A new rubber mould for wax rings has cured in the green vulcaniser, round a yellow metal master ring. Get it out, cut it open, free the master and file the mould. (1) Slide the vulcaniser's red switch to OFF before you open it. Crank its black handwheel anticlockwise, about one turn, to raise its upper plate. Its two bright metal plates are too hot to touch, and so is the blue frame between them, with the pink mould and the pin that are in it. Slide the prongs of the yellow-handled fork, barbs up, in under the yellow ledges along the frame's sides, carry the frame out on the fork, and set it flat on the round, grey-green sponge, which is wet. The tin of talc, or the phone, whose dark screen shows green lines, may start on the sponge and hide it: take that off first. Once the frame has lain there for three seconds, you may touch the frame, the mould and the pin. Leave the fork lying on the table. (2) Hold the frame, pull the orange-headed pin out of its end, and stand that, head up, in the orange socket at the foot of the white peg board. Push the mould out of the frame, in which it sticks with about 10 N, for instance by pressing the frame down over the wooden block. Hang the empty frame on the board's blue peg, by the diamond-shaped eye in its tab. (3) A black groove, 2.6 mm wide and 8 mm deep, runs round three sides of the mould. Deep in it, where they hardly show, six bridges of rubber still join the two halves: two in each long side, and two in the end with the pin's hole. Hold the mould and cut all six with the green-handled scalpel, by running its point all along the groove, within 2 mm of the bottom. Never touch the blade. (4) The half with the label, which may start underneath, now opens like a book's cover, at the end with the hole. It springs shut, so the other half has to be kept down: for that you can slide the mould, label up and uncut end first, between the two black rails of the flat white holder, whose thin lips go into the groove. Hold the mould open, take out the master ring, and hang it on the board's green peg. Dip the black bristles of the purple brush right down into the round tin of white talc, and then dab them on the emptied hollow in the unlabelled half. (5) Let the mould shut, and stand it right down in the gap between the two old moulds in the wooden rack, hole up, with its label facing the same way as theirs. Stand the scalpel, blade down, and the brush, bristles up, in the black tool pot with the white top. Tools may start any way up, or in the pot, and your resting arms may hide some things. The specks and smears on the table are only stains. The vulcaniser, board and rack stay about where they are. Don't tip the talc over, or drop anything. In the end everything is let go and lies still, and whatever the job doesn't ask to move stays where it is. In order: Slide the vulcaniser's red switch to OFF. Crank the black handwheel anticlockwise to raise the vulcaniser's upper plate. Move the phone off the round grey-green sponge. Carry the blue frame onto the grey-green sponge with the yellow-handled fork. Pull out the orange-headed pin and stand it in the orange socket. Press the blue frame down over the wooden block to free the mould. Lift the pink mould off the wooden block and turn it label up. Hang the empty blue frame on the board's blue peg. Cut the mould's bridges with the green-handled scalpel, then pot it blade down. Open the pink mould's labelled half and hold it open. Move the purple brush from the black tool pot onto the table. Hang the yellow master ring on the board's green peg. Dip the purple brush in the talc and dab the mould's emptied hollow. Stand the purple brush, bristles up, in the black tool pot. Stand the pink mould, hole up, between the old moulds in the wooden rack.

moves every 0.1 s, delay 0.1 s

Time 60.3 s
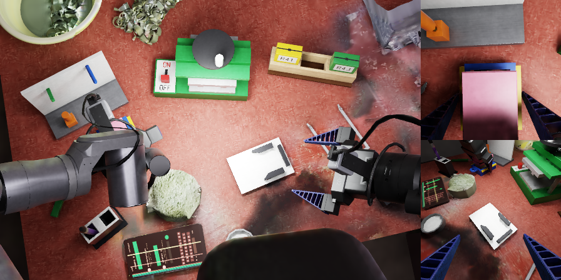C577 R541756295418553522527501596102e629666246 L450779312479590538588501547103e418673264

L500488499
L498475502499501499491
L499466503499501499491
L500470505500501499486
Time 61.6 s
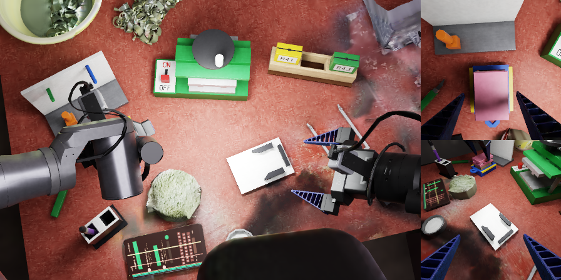C577 R540756295417552521528505596102e629667246 L450766312481591536589500546086e413666263

R482491499483503515500 L500501501500500500460
R481490500481504516494 L501500501500500500460
R481491499480504516494 L501500500500500500460
R481491499480504516493 L501500500500500499460
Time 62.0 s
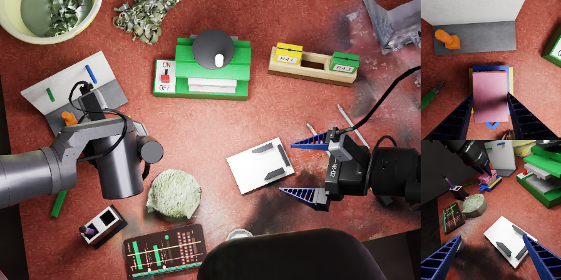C577 R533751294409538514528535589099e626673249 L450767312481591536589500546054e414666263

R481491499480504516500 L501500500500500499460
R481491499479504517495
R481491499479504517500
R481491499480504516495 L501491500
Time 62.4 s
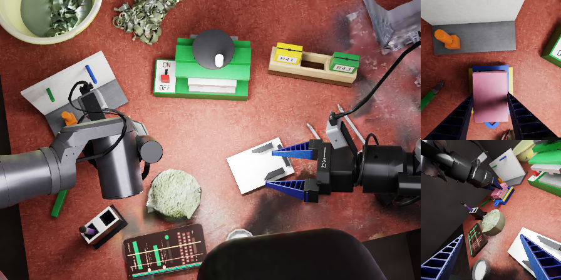C577 R524747293402518511520567571092e621682252 L450767312481591536589500546054e413665262

R480491498480504516500 L502482499501500499490
R480492498480504517495 L513470499505502490490
R481492498479504517500 L524465495507503481490
R481492498479504516495 L529465492509503477490
